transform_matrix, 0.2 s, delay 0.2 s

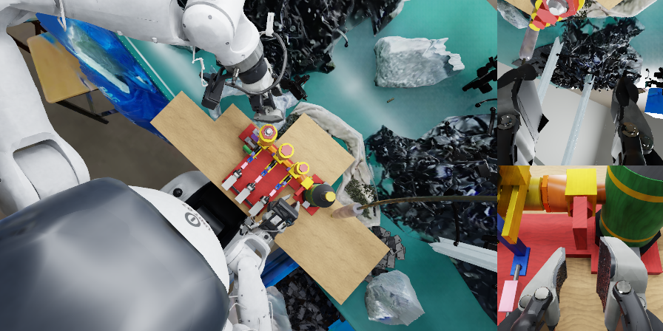R 309 -159 140, 92 2 -39, 2 -100 0, 25. L 411 50 416, 6 -54 -84, 81 52 -27, 58. Camera 241 -31 985, 6 6 -100, 69 -73 0
right matrix: 0.386 0.019 0.922 0.309 0.003 -1.000 0.019 -0.159 0.923 -0.005 -0.386 0.140; gripper: 0.025
left matrix: -0.582 0.811 0.058 0.411 0.667 0.517 -0.536 0.050 -0.465 -0.273 -0.842 0.416; gripper: 0.058

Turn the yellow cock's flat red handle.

right matrix: 0.380 0.002 0.925 0.327 0.013 -1.000 -0.003 -0.158 0.925 0.013 -0.380 0.140
left matrix: -0.581 0.812 0.058 0.411 0.668 0.517 -0.536 0.050 -0.465 -0.273 -0.842 0.416
